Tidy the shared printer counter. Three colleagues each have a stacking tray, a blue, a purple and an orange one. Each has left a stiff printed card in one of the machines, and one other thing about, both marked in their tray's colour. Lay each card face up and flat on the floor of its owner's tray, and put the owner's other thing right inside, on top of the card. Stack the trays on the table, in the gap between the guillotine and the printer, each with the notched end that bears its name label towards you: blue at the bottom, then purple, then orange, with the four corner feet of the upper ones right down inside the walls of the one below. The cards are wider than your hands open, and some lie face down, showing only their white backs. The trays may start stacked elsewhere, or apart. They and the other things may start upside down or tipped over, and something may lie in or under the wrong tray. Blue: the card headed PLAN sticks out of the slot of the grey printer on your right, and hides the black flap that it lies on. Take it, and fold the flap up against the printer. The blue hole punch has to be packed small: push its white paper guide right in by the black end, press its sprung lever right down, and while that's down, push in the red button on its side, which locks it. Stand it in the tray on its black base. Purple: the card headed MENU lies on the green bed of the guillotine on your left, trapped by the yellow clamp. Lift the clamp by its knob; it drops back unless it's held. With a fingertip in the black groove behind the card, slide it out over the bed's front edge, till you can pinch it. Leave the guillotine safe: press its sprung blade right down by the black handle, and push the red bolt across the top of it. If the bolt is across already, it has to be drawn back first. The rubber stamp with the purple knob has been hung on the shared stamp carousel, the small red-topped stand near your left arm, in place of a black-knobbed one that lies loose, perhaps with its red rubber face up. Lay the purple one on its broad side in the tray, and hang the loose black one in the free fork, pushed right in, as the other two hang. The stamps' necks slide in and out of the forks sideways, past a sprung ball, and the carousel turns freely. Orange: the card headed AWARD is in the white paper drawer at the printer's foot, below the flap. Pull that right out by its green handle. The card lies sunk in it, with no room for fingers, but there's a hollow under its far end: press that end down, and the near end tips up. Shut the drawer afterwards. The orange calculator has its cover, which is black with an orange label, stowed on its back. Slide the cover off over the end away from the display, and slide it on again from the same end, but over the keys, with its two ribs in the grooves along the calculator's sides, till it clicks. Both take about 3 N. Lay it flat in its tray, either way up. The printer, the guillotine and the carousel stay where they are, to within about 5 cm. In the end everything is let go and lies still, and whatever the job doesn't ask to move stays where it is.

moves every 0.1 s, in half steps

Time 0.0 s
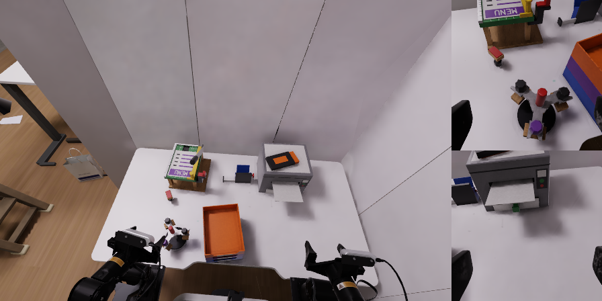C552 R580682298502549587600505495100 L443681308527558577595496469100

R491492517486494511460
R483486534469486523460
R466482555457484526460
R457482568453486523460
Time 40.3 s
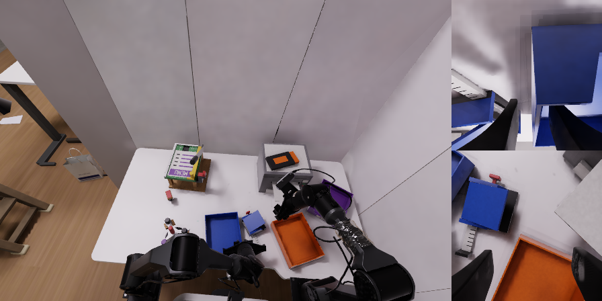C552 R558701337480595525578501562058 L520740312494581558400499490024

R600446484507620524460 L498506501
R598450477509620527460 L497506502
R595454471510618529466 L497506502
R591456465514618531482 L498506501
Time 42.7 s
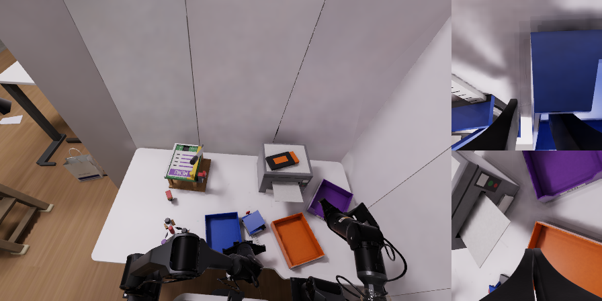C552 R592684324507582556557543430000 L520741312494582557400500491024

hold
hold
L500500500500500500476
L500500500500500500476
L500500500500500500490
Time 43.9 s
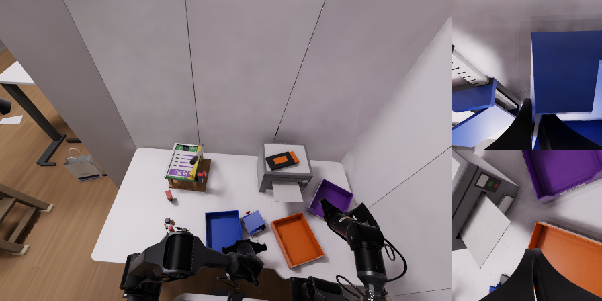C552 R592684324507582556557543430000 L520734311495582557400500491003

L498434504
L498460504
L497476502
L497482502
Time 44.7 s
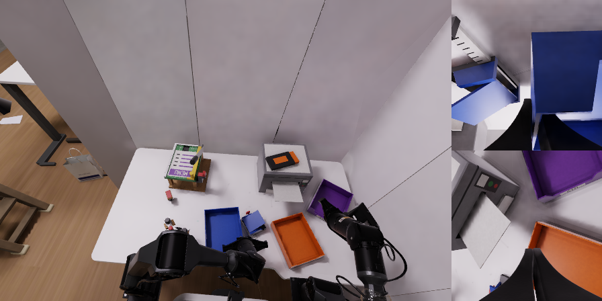C552 R592684324507582556557543430000 L520728312494582557400500490003

L500494500
hold
hold
hold
L506492529
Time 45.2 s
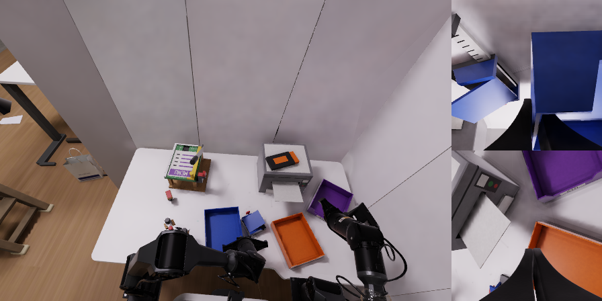C552 R592684324507582556557543430000 L520727312494582557400500490003

L509482558500504500498
L516468605500508500498
L524458637500512500498
L531464658502518499498
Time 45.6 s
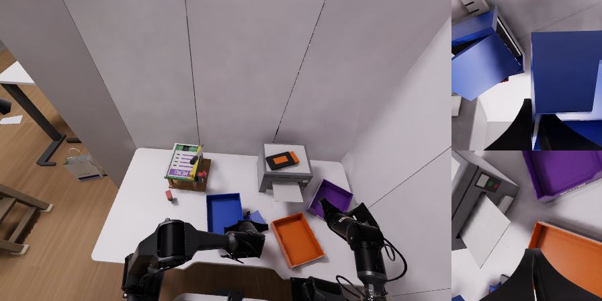C552 R592684324507582556557543430000 L521721329494582557400499492003

L536474665502520499498
L536504665501520502498
L536526665501520502498
L537542655500520500498
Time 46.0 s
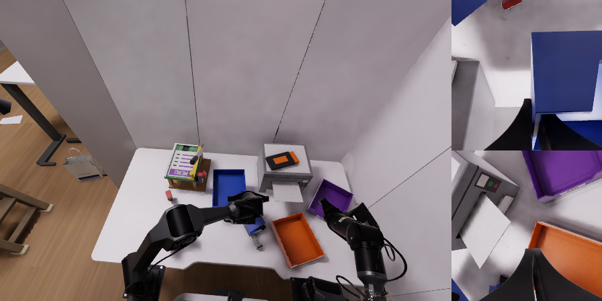C552 R592684324507582556557543430000 L525721358498582557400498499003

L536548646500518500498
L531558607501516497498
L527566572501512497498
L523570535501510497498
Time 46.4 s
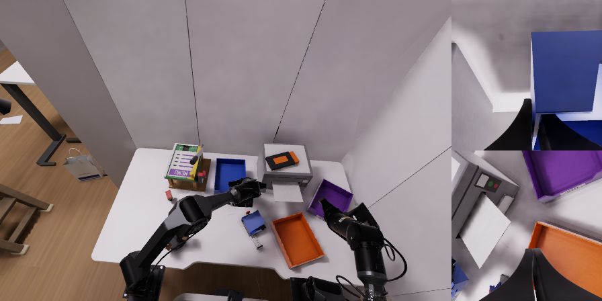C552 R592684324507582556557543430000 L527731376499583556400496504003

L525566518500508496498
L520552509501506495498
L519538508503504493498
L516520507504504495498
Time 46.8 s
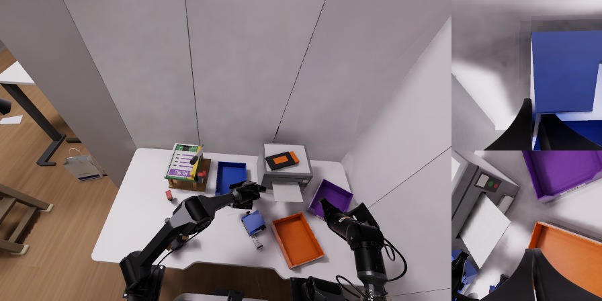C552 R592684324507582556557543430000 L528739377500583555400497505003

L512512504504504495498
L509506504
L511504503
L511504503
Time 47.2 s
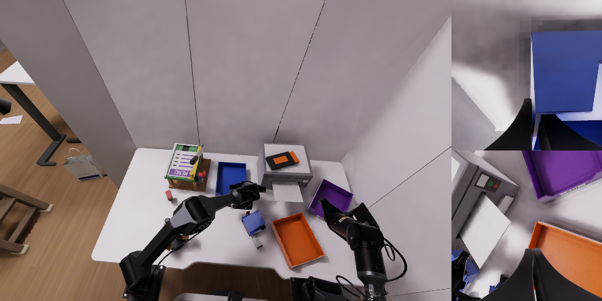C552 R592684324507582556557543430000 L528739377500583556400497505003

L511504503
L508504502501502497516
L504504500500502500516
L502506499500500500510
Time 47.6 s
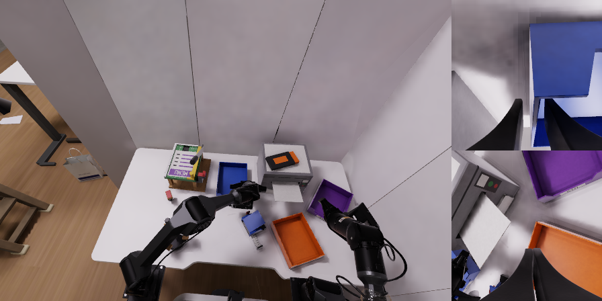C552 R592684324507582556557543430000 L529739378502582557400498506017

L502506499
L501506497
L501506497
L501506497
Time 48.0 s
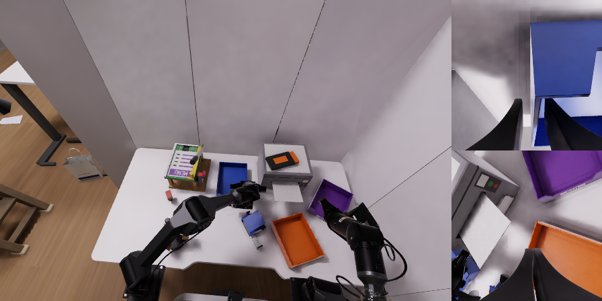C552 R592684324507582556557543430000 L529739378502582557400498507017

L501506497
hold
hold
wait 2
R524486497503498489500 L499472487
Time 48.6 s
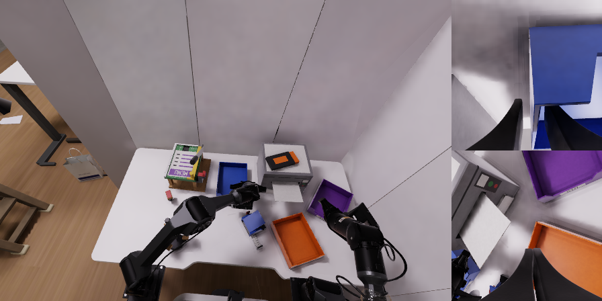C552 R592684325508582556557543430000 L529740377502582557400498507017

R546474496506496478500 L498448473
R570460489507494465500 L500414461501496497517
R583452483507494456500 L498392454502494496517
R574458479503494459500 L511372456510476485507
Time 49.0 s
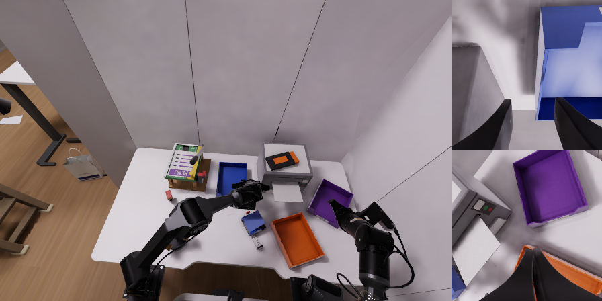C552 R601679323518578560564536433000 L531729373504581558400501507034

R559466481500494465500 L522362459515460475500
R534482487499496479500 L541386459522442454500
R516492492498498489500 L553412459531434442500
R505498497 L560444457532436429500
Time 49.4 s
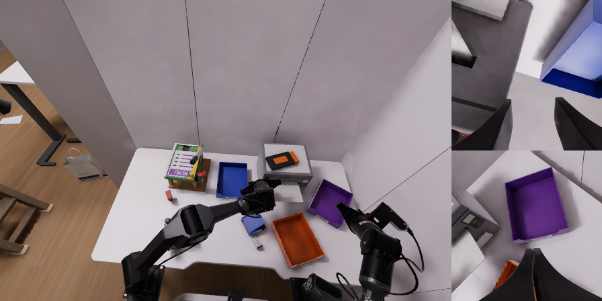C552 R608674321528574561571527435000 L542709365506571570407529478034

L566464454532440425500
L570476449530448417500
L572476445529454413500
L574484440525464408500
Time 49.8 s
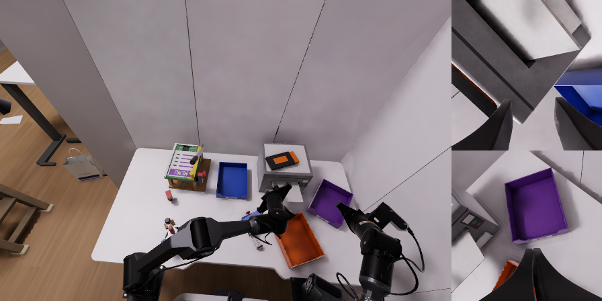C552 R608674321529574561571526434000 L556706356514554583438570464034

L573496438522470408500
L566524439518478413500
L562548440514484417500
L546552452509490437500
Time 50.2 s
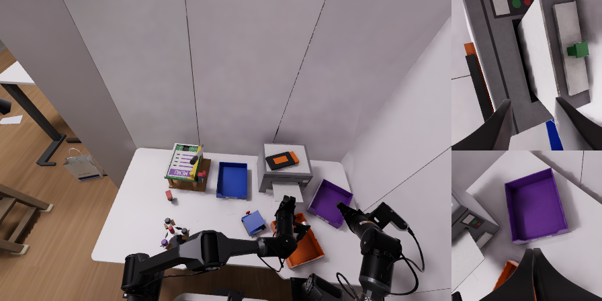C552 R608674321529574561571526434000 L569709346526537589483593466034

L531548463506496452500
L513524483505498474500
L502506496503498486500
L498496504
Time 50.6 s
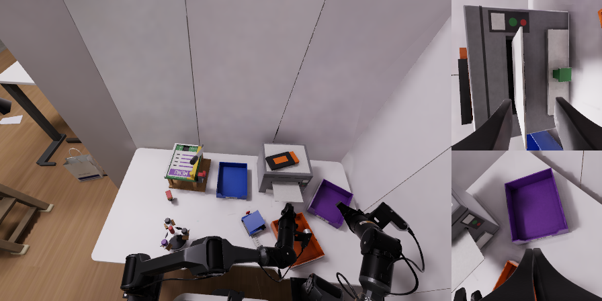C552 R608674321529574561571526434000 L573714342530532590498594467034

L496494505
L496496505
L498496504
L498496504
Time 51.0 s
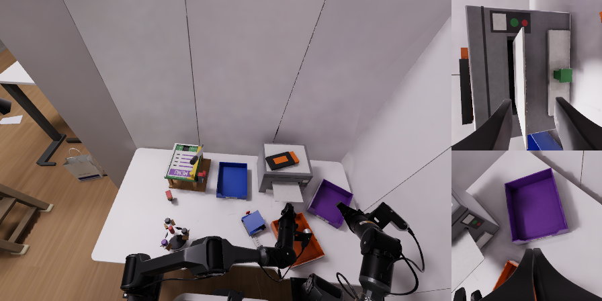C552 R608674321529574561571526434000 L573714342530531590498595468034

L495496503
L495498503
L497498502
L498496504
